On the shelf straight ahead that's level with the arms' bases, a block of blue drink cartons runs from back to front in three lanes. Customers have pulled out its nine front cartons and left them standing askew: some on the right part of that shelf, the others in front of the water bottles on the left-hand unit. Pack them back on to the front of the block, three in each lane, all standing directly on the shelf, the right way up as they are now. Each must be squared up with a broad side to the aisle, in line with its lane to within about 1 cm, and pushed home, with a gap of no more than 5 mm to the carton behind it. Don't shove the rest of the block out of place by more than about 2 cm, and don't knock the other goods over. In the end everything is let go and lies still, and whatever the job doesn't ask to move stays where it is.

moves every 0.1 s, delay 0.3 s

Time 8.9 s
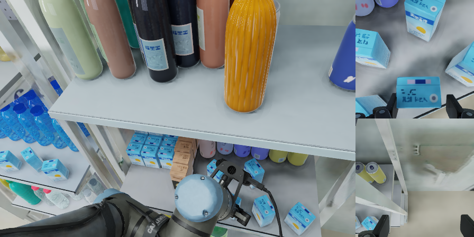C549 R606588304513587547597499474088 L514674320525592531579499438061

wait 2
L501500500500500500460
L501500500500500500460
L501500500500500500460
L500500499500500500460
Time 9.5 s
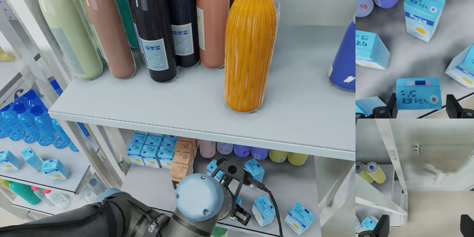C549 R606588304513587547597499474088 L514674320525592531578499438060

L500500499500500500460
L500500499500500500460
L500497499
L499495500
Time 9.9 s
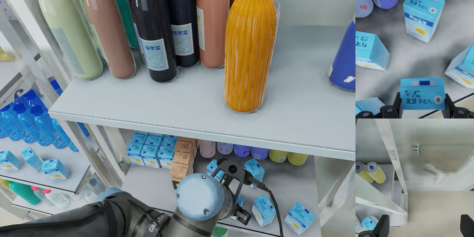C549 R606588304513587547597499474088 L515674320525592531578499438049

L499495500
L500497501
hold
hold
hold
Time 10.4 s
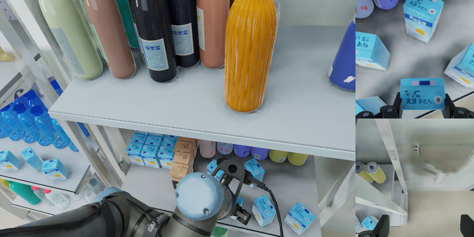C549 R606588304513587547597499474088 L514672320525592531578499438049

hold
L493498491
L479497471500498500490
L465499453500497500490
L467502456500496500490
L482503477
L495502494
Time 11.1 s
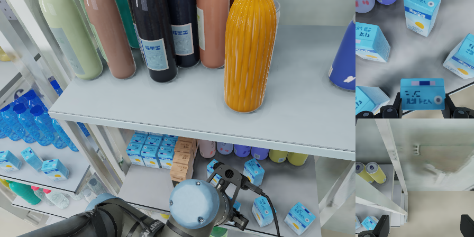C549 R606588304513587547597499474088 L510672314525592531579499439049

hold
hold
hold
L493498503
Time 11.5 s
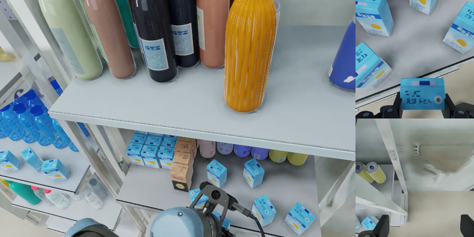C549 R606588304513587547597499474088 L504672306524592532581499441049

L477495509500497500490
L457492515500493500490
L445492516500490500490
L443495513500489500490
L452498509500491500490
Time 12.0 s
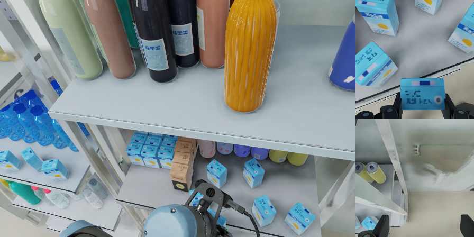C549 R606588304513587547597499474088 L500671308524592533582499442049

L468501505500493500490
L486501502
L496501500
hold
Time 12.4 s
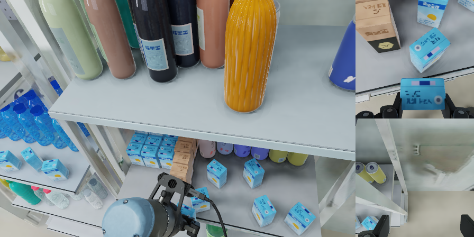C549 R606588304513587547597499474088 L481669312519592535588500453049

hold
hold
hold
L495500507
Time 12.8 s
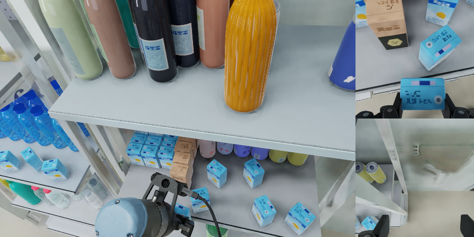C549 R606588304513587547597499474088 L479669312518592536589500455049

L482500524500496500490
L462500546500491500490
L443500560500486500490
L431501561500485500490
L432502550500487500490
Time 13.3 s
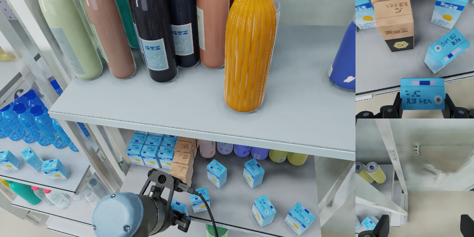C549 R606588304513587547597499474088 L475670317518592536590500457049

L450502532500491500490
L476501514500496500490
L494500504
hold
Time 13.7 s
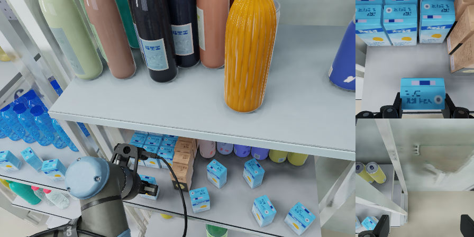C549 R606588304513587547597499474088 L449670338511592538597500474049

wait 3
L502501504
L503502507
L504503509
L503503508
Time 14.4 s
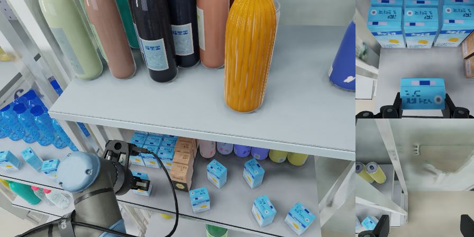C549 R606588304513587547597499474088 L448670339510592539597500475049

L504503507
L503503506
L503502505
L502502505
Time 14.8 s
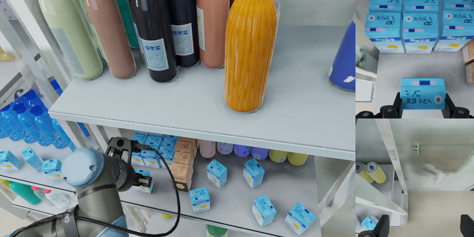C549 R606588304513587547597499474088 L449671342511592539597500475049

L503501505
L502501504
L502501504
L501502503
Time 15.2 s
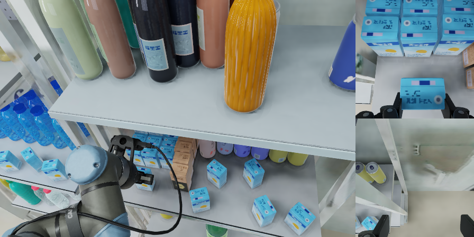C549 R606588304513587547597499474088 L450672344511592539597499475049

L502501503
L502501502
L502501502
L501501502
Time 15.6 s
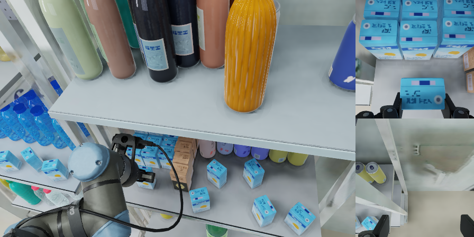C549 R606588304513587547597499474088 L451672345511592539597499475049

L501501502
L501500502
L501500502
L501500502
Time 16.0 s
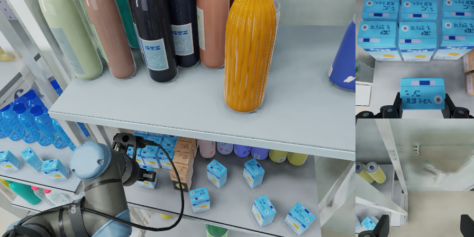C549 R606588304513587547597499474088 L451673346511592539597499475049

L500501501
L500501502
L500500502
L501501503
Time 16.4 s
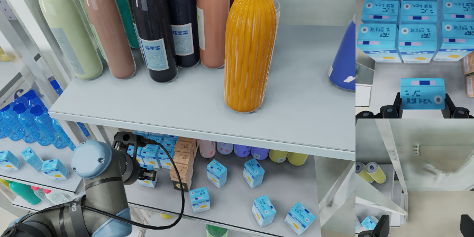C549 R606588304513587547597499474088 L451673347511592539597499475049

L501501502
L501501502
hold
hold
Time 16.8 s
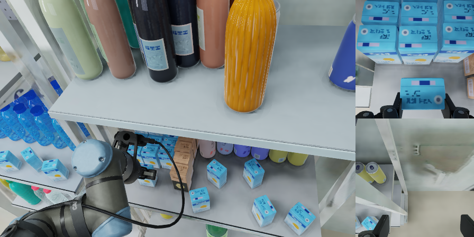C549 R606588304513587547597499474088 L452673348511592539597499475049

hold
hold
L500500500500500500527
L500500500500500500527
L500500500500500500527
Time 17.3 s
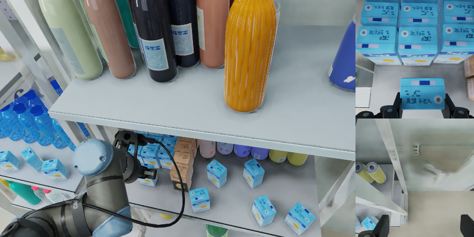C549 R606588304513587547597499474088 L452673348510592539597500475049

L500500499500500500518
L499497494500500500505
L497495489
L496493485
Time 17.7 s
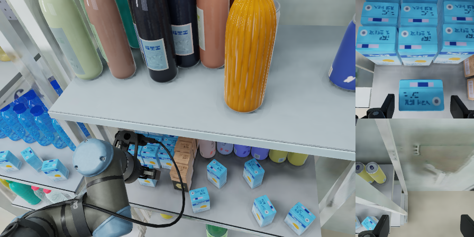C549 R606588304513587547597499474088 L452673348510592539597500475076

L496494486
L497494487
L498497492
L499497492
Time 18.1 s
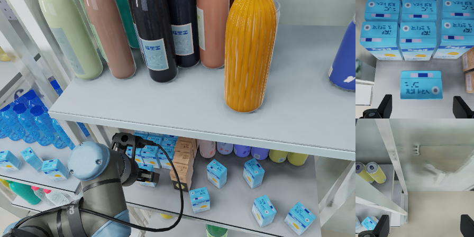C549 R606588304513587547597499474088 L451671345510592539597500475076

L499498492
L498496490
L498497491
L498497492
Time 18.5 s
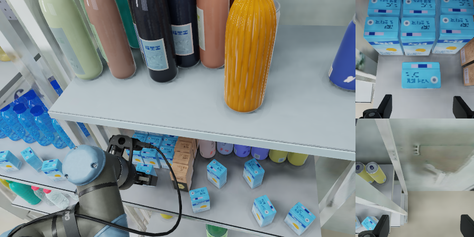C549 R606588304513587547597499474088 L450669342510592539597500475076

L498498492
L498498493
L499498493
L499498494
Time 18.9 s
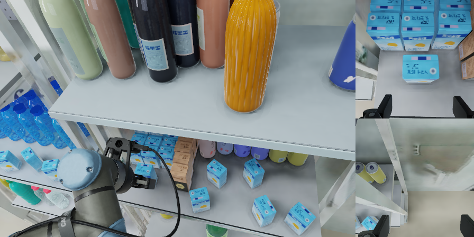C549 R606588304513587547597499474088 L449668339510592539597500475076

L499499495
L499499496
L500500496
L500499496
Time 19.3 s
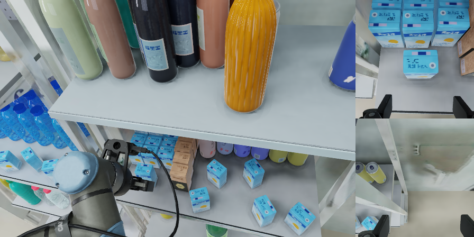C549 R606588304513587547597499474088 L449667337510592539597500475076

L500500496
L499500496
L499500496
L499500497
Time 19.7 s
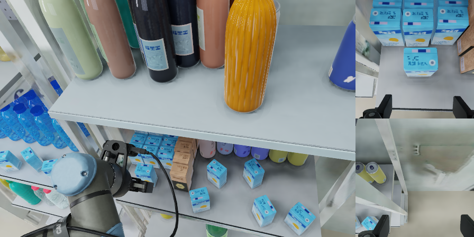C549 R606588304513587547597499474088 L448666336510592539597500475076

L500500497
L500500497
L500499496
L500500496
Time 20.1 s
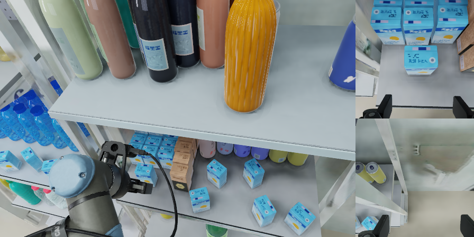C549 R606588304513587547597499474088 L448666335510592539597500475076

L500500497
L500500497
L500500497
L499500498
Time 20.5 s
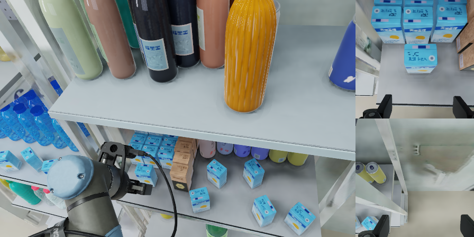C549 R606588304513587547597499474088 L448665334510592539597500475076

hold
hold
hold
hold
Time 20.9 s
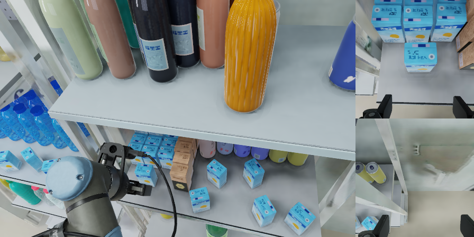C549 R606588304513587547597499474088 L448665333510592539597500475076

L502501499
L505501498499499500500
L510501497498498500500
L514501496497496499500
L519501495496495499500
L523501494496494500500
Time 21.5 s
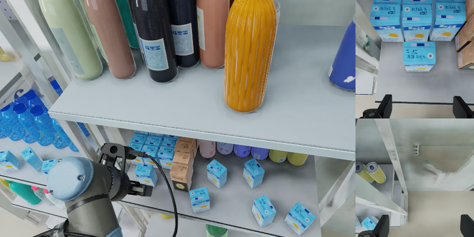C549 R606588304513587547597499474088 L449666332510592538597499476076

L526501492496494501500
L528501491496493501500
L531501490496492501500
L533501490497491501500
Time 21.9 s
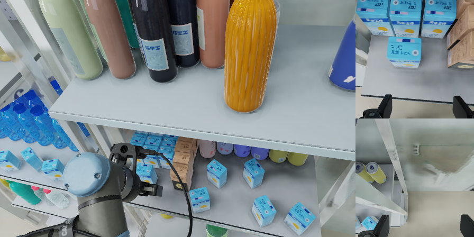C549 R606588304513587547597499474088 L457666330508594534598498483076

L535501488499491502500
L535501487500491502500
L536500486501491502500
L535499486502491502500
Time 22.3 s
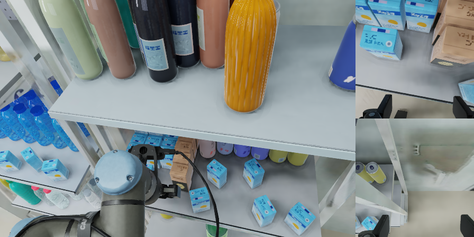C549 R606588304513587547597499474088 L467667327504595531600498492076

L535499485503492502500
L534499485504492501500
L532499485505493500500
L529499485505494500500
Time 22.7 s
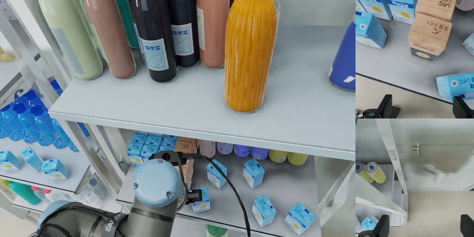C549 R606588304513587547597499474088 L480667322498595532600501503076

L525499486504495500500
L521499489504496499500
L516499492503497499500
L510499495502498499500
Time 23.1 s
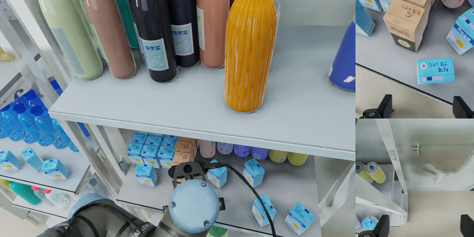C549 R606588304513587547597499474088 L491667316495593537599501512076

L504499498
hold
hold
hold
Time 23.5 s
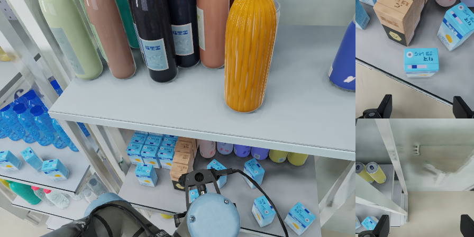C549 R606588304513587547597499474088 L496667313494592539599499516076

hold
L500506508
L499521526
L495537541
L493537537
L495521519
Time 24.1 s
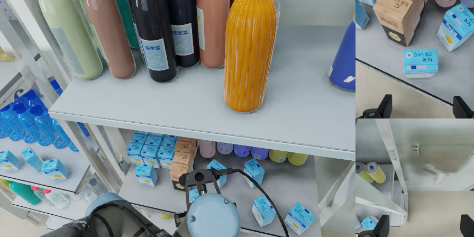C549 R606588304513587547597499474088 L496669316494591540599499516076

L499506504
hold
hold
hold
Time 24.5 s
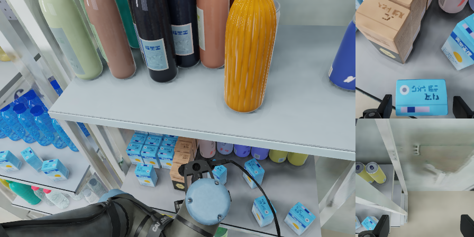C549 R606588304513587547597499474088 L494678326494592540599499516076

L500500499500499500460
L500500499500499500460
L500500500500500500460
L500500501500500500460
L500500501500500500460
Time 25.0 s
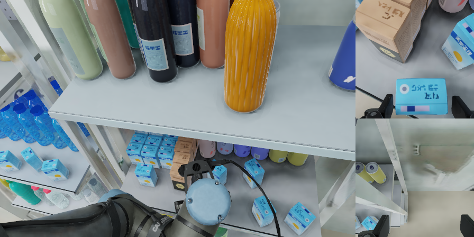C549 R606588304513587547597499474088 L494678325494592539599499517056

L500500500500500500460
L498494493500500500460
L495488485
L493479475
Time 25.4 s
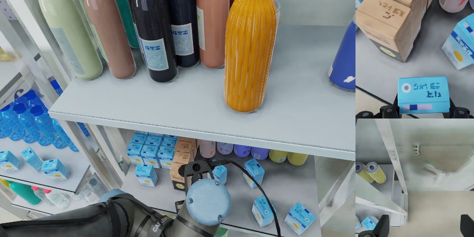C549 R606588304513587547597499474088 L494678326494592540599499517050

L492476471
L495482480
L497493491
hold
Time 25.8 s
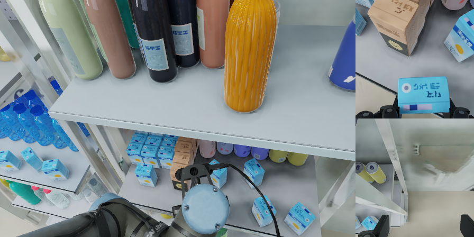C549 R606588304513587547597499474088 L493673320494592539599499517050

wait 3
L499500501
L496501504499501501490
L491503507498503501490
L486504510497504501490
L481505513497505500490
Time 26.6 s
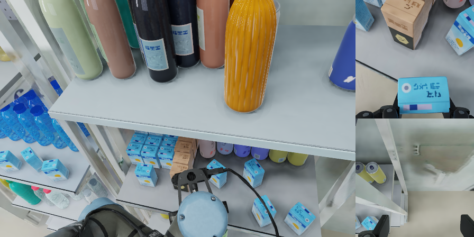C549 R606588304513587547597499474088 L491670316494592540599500516050

L478505516496506500490
L474507517496507499490
L472506518496508499490
L470507518497509499490
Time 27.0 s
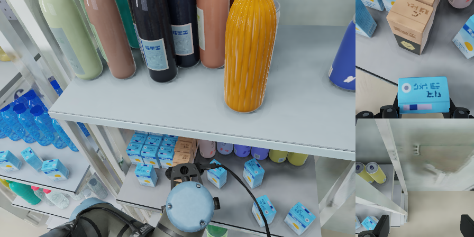C549 R606588304513587547597499474088 L486671320495593537599501511050

L469505518498509499490
L468505517499509498490
L467504517501509498490
L467504517502510498490
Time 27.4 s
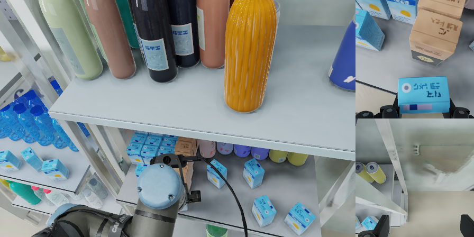C549 R606588304513587547597499474088 L475674327500595532600500499050

L468503515503510499490
L469501514503509499490
L471500512504508499490
L473500511504507500490
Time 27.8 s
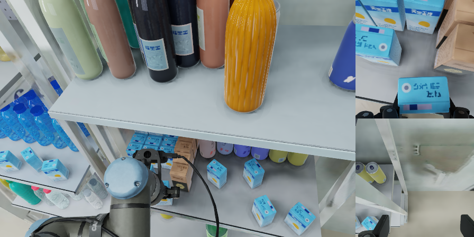C549 R606588304513587547597499474088 L464676332505594533599498489050

L477500509504506500490
L481500507503505500490
L486499505503504500490
L492499503502503500490
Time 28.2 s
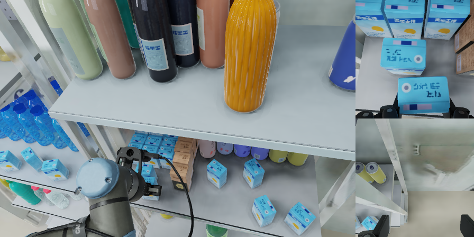C549 R606588304513587547597499474088 L454676336509593536598499479050

L497500501
hold
hold
hold
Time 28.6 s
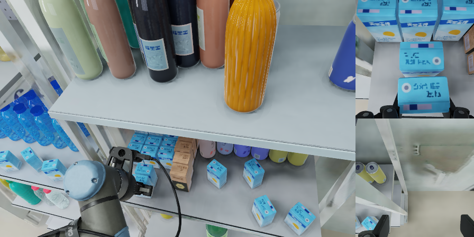C549 R606588304513587547597499474088 L449676338511592539597500475050

hold
L500501503
L501504506500502500490
L502504509
L503501510
L503499510
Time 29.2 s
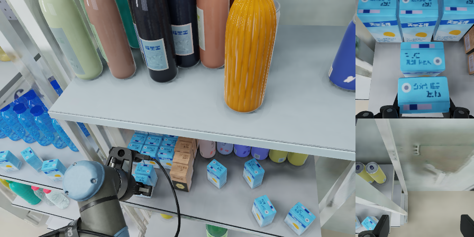C549 R606588304513587547597499474088 L449676338511591539597499474050

L502499509
L502500508
L502499507
L502500506
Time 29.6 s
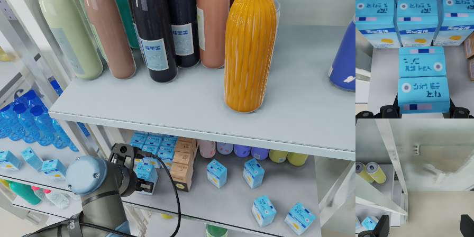C549 R606588304513587547597499474088 L450677341512591539596499473050

L501499506
L501500506
L501499505
L501500505
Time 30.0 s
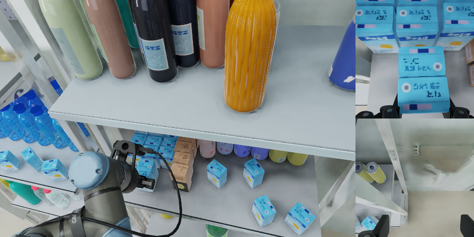C549 R606588304513587547597499474088 L450677343512592539596499473050

L501499504
L501499504
L501499503
L501500504
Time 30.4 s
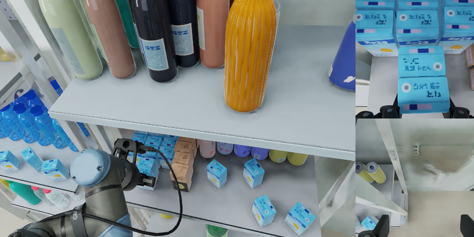C549 R606588304513587547597499474088 L451677345512592539596499473050

L501500504
L501499504
L500499503
L500499503
